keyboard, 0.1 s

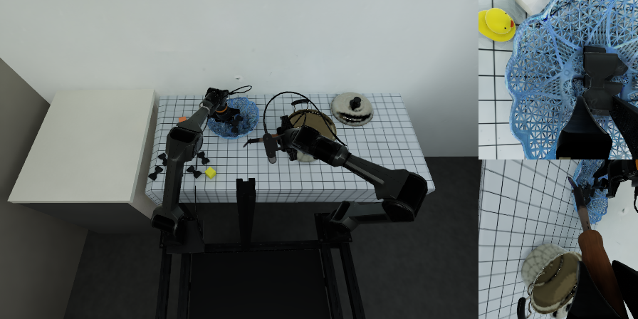R 129 730 457, -18 81 56, -24 -59 77, 30. L -77 944 693, 13 96 26, 99 -14 4, 32. Camera 1008, -2 89 46, 100 2 0

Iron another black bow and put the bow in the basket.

R> x30 L> d1 f4 w3 x32
